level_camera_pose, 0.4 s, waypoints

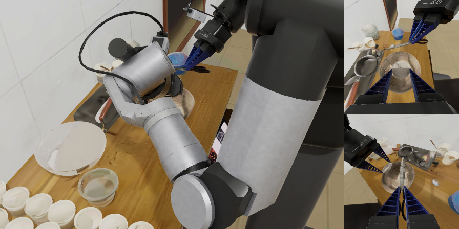R 44 506 806, -69 58 -43, -35 26 90, 15. L -20 511 707, 16 61 78, 98 0 -20, 51. Camera 636, 0 65 76, 100 0 0
R511626451431558457465526590015 L495628427516561578598500480051

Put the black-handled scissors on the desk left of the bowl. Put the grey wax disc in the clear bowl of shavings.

R511627449431556454463527589000 L495627430517558580598500480010
